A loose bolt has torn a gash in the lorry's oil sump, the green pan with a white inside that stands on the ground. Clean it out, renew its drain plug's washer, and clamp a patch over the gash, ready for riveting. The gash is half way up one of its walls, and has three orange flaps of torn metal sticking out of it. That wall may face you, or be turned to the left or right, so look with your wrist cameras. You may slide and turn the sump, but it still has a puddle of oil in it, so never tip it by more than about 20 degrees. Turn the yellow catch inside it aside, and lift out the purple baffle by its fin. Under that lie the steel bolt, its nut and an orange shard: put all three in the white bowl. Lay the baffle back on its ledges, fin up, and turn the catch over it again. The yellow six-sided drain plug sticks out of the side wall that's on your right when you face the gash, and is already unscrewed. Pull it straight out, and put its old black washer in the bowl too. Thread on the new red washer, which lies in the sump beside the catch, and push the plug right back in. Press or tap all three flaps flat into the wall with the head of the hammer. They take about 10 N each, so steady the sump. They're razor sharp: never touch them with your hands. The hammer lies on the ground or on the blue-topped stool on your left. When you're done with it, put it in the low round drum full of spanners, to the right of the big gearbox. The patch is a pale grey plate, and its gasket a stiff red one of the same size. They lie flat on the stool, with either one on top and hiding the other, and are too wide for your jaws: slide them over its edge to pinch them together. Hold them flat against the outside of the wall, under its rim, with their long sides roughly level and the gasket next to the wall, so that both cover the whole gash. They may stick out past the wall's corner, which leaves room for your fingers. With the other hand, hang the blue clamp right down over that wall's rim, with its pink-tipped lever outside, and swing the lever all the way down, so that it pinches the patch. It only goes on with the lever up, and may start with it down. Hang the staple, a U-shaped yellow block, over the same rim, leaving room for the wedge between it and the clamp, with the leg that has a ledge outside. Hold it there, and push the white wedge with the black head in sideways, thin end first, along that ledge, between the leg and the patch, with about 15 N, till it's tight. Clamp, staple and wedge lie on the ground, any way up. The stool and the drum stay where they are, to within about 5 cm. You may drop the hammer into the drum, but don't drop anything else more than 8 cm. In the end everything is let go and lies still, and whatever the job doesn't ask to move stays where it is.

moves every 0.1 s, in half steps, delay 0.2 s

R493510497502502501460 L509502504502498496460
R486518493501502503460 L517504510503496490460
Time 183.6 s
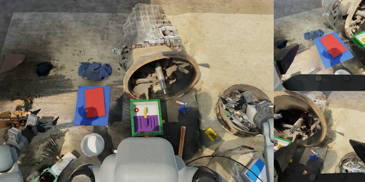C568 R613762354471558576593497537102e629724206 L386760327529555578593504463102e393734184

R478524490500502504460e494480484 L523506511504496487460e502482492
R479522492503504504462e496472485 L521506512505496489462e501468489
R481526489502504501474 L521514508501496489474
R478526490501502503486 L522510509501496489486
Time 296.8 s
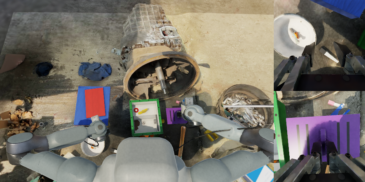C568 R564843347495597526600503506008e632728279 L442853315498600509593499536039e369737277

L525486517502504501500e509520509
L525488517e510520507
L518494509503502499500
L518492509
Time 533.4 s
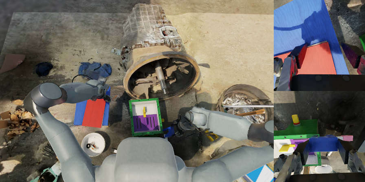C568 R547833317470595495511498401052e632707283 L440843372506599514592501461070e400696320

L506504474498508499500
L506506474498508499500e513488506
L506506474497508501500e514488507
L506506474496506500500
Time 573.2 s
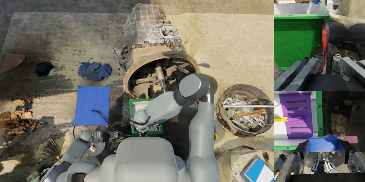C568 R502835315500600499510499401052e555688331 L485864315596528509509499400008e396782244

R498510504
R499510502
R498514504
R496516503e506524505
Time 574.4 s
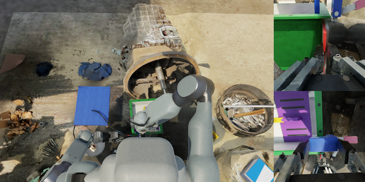C568 R501842315500600499510499401052e555695333 L485864315596528509509499400008e396782244

R497516501
R497516501e507522503
R499510502e510518503
R497508501
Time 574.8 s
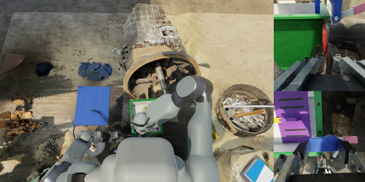C568 R501844315500600499510499401052e555698333 L485864315596528509509499400008e396782244

R497512501
R498514499
R498516499
R498510499
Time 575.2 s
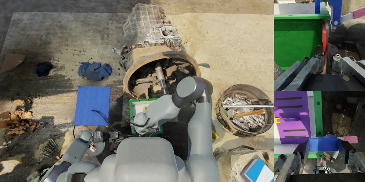C568 R501847315500600499510499400052e555701334 L485864315596528509509499400008e396782244

R498510499
R498514499
R498516499e505522503
R499516497e508522502
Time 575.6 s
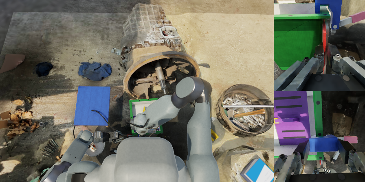C568 R501849315500600499510499400052e555702334 L485864315596528509509499400008e396782244

R500500500
R500500500
hold
hold
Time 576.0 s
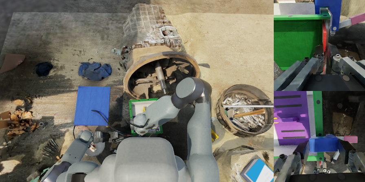C568 R501849315500600499510499401052e555704334 L485864315595528509509499400008e396782244

hold
R500500500500500500514
R500500500500500500514
R500500500500500500512
hold
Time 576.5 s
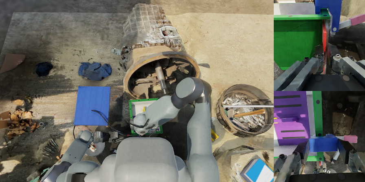C568 R500849315500600499510499400061e555704334 L485864315595528509509499400008e396782244

hold
hold
hold
hold
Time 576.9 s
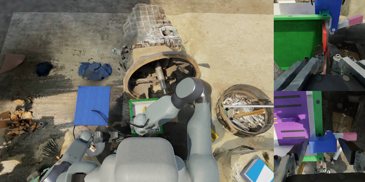C568 R500849315500600499510499401065e558702334 L485864315595528509509499400008e396782244

hold
R501464498501502507500
R500426496501504512500
R503444490502508523500
R501482480501510534500
R515504469499512535500
R512504470499512535500
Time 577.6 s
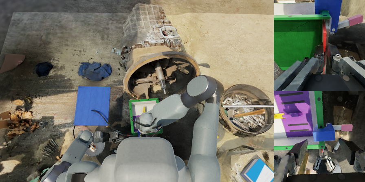C568 R500840315483598502504503400065e570698331 L485864315595528509509499400008e396782244

R509506467502512532500
R508508464507512532500
R504514451513508528500e566566474
R501518452516506521500e543574479
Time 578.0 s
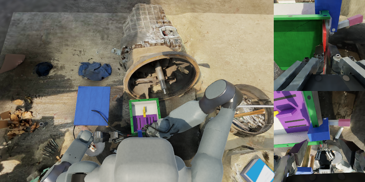C568 R500840311458590508495507400065e587706327 L485864315595528509509499400008e396782244

R497514452510504516500
R497512465509502509500
R497510474510500503500
R495508473508500502500
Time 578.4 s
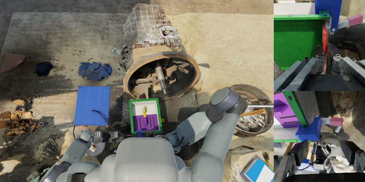C568 R500843304448583521491519402065e594718324 L485864315595528509509499400008e396782244

R495506478508500502500
R497508479508500502500
R496506480506498501500
R498508481506498501500
